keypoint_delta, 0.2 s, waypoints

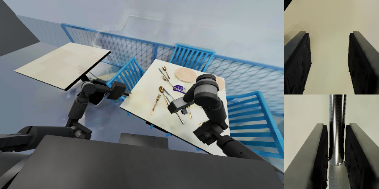R 228 510 220, 0 100 6, -92 2 -39, 10. L -115 562 394, 72 64 25, 61 -76 21, 24. Base. Head 6 54. Camera 603, 0 82 57, 100 0 0

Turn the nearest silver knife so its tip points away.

R497509500492501495508501508 L500500500503497501497504499 B500500500 E500500
